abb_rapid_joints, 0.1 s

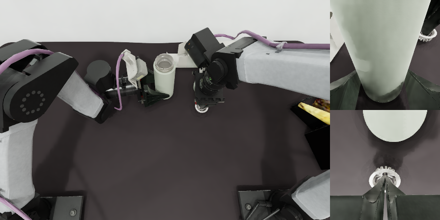R joints 32 106 66 -39 8 33, 291 -133 31, 24 0 -97, -3 -100 0, 1. L joints -26 136 50 84 54 0, 354 -14 36, 18 -98 -2, -98 -18 2, 60. Camera 54 0 549, 39 -3 -92, -3 -100 2
T_ROB_R: MoveAbsJ [31.5,105.7,66.4,-38.9,7.5,32.9], vmax, fine, tool0;
T_ROB_R: g_MoveTo 1.0;
T_ROB_L: MoveAbsJ [-25.7,135.6,49.6,83.9,53.9,0.5], vmax, fine, tool0;
T_ROB_L: g_MoveTo 60.2;

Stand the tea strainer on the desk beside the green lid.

T_ROB_R: MoveAbsJ [31.3,105.9,65.6,-38.2,8.2,33.4], vmax, fine, tool0;
T_ROB_R: g_MoveTo 0.0;
T_ROB_L: g_MoveTo 19.1;
